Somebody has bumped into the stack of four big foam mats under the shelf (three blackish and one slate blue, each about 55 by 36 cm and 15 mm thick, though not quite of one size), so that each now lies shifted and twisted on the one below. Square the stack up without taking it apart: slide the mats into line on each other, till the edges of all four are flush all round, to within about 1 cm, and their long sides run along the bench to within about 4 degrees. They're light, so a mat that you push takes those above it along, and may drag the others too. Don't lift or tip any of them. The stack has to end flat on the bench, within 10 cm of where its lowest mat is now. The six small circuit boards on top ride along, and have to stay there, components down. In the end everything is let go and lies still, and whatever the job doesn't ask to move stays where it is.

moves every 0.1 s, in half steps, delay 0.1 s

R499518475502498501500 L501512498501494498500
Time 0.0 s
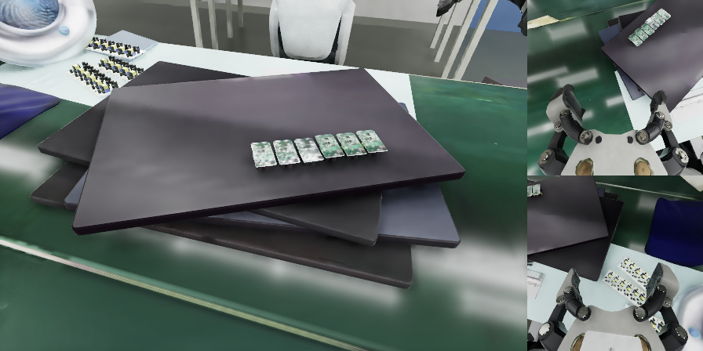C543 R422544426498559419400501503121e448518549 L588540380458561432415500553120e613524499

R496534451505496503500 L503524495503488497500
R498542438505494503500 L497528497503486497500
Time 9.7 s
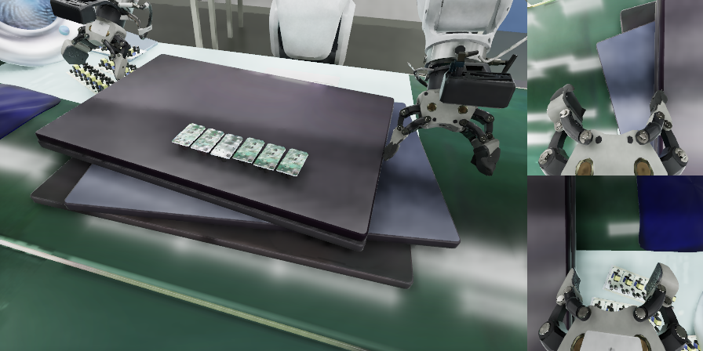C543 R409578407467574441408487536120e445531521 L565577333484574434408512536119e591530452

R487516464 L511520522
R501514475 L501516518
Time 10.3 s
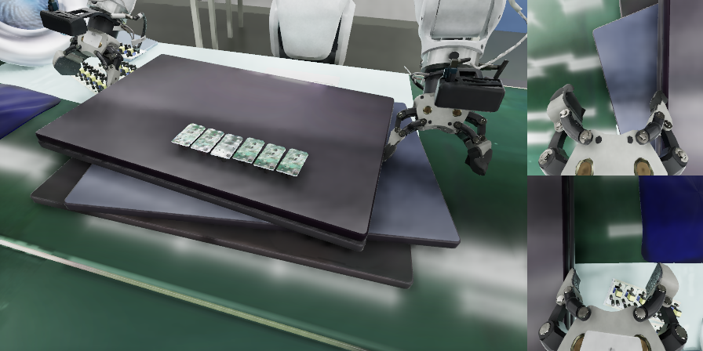C543 R408581401466574441408487537120e444532514 L566580337485574434408513536119e591531456

R523498493 L474502512
R524498489 L481502512
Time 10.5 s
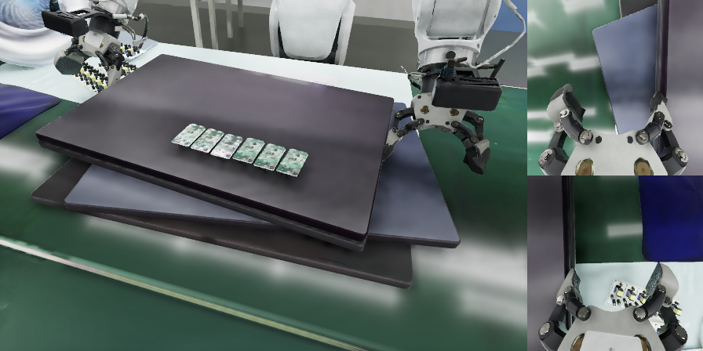C543 R409580401465574442408486538120e445532514 L566580337486574434407514535119e591531456

R524498482 L484504511
R525500474497492497500 L491504513501500504500
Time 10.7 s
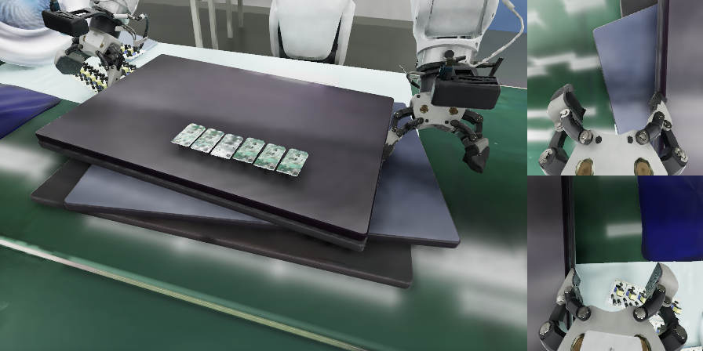C543 R409580401464573442409485538119e445533514 L566580337487574434407514534118e591531456

R528500467497490497500 L498504515501498504500
R531500464499490496500 L503504516503496503500
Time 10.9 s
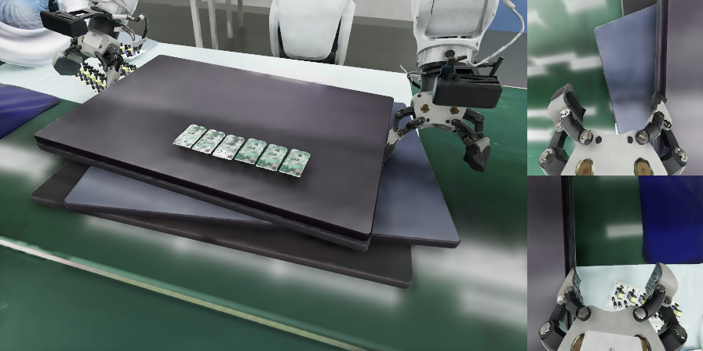C543 R409580399465573442408485537119e445533512 L567580338487573433407514533118e591531457

R531500464499490496500 L503504516
R531502464499488496500 L503504516501498504500
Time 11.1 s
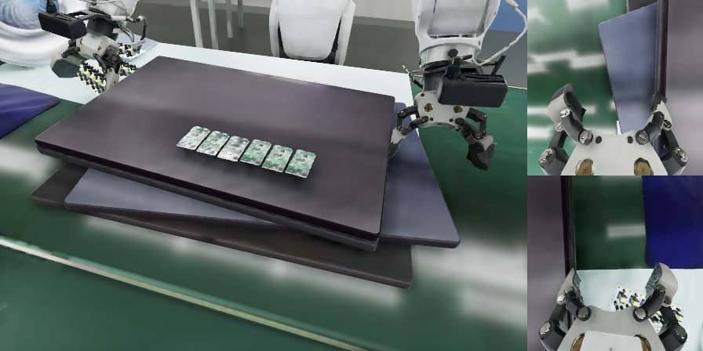C543 R409580396466573441408485536119e444533510 L569580339489574433406514531118e591532458

R533502463499488496500 L503504516501496504500
R533500465499490496500 L503504516
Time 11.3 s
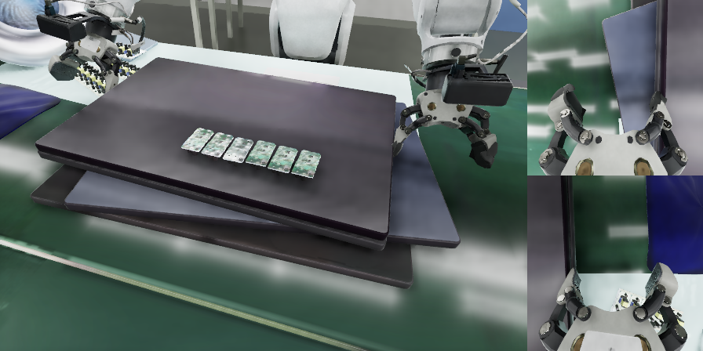C543 R410580393467573440407485533119e444533508 L570580340490574433405513529118e591532459

R533500465499490496500 L503504516501498502500
R533500465499488496500 L502504514501496502500
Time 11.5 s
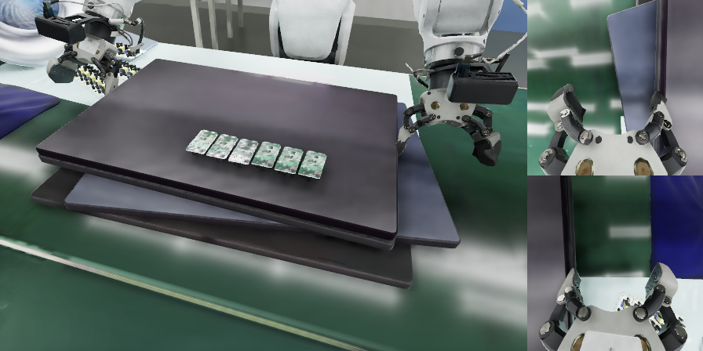C543 R411580391468573440406486532119e444533505 L572580341491574433405513527118e592532460

R533502463499488496500 L502504514
R533502465499488496500 L503504516503498503500
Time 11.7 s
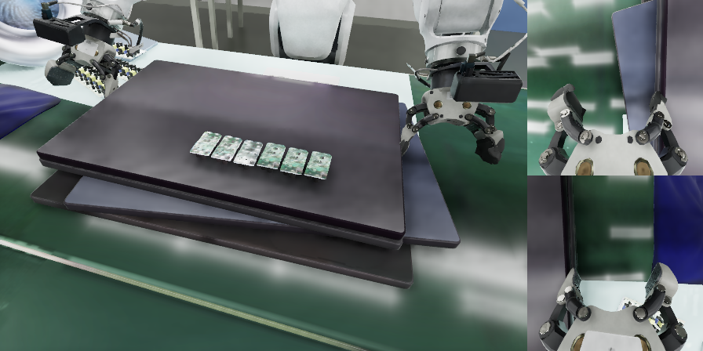C543 R411580388470573439405485529119e444532503 L574580341493573432404513525118e592532462

R535502464499490496500 L503504516503496503500
R535502464499490496500 L502504514501496502500
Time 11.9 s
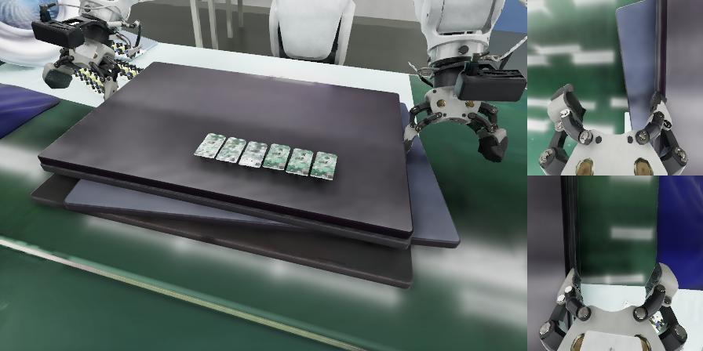C543 R412580385471573438405485527119e443532501 L576580342494574433404513523118e592532463

R535500464499488496500 L502502514501496502500
R535500464499488496500 L503504516
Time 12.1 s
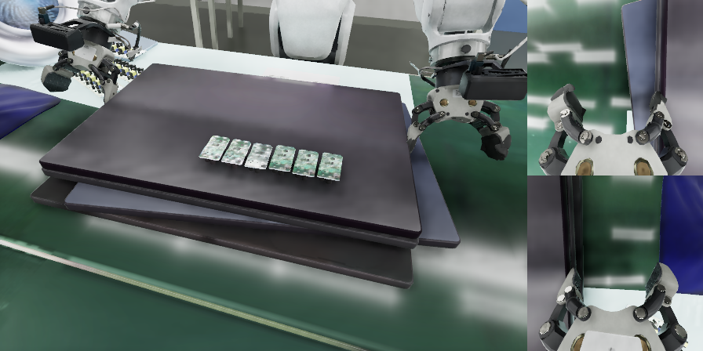C543 R413580382473573438404486525119e443532498 L578580343496574432403514521118e592532464

R535502464499490496500 L502504514501498504500
R535502464499490496500 L502504514501496504500
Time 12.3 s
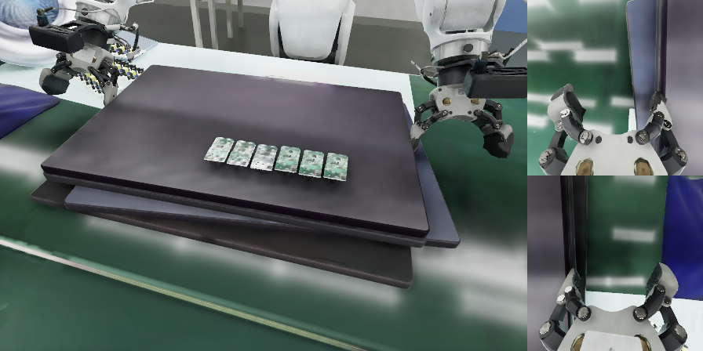C543 R414580380474573437404486523119e443532496 L579580344497574432403513519118e592533465

R535502464499488496500 L500504515501496502500
R536502466499488496500 L500502515501496502500
